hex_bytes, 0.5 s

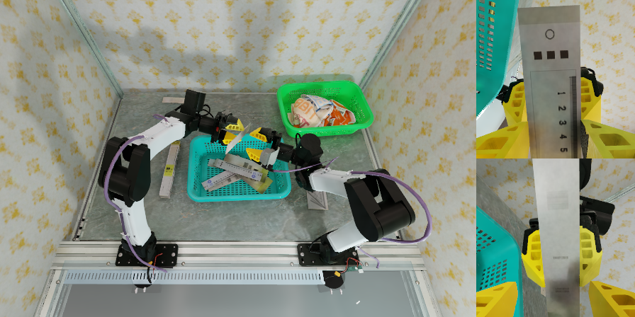R 46 641 425, -95 -4 31, 19 -86 47, 53. L 7 642 462, 97 15 -21, 22 -89 40, 34. Camera 855, 0 87 50, 100 0 0

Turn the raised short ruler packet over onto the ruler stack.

65A93357871C6917E900880B79A719A739448E5B00
